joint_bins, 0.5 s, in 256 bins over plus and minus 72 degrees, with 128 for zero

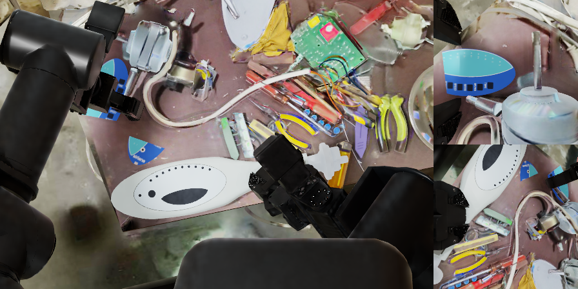R joints 17 -21 29 -129 -21 67 -16, 266 -69 57, 44 25 -86, 50 -87 0, 0. L joints -52 13 -62 -46 45 71 -4, 452 175 -9, 1 0 -100, -51 -86 0, 82. Camera 146 40 1183, 16 -4 -99, -23 -97 0

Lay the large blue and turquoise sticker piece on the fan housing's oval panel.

128 128 128 128 128 128 128 0 129 130 130 124 130 131 131 219
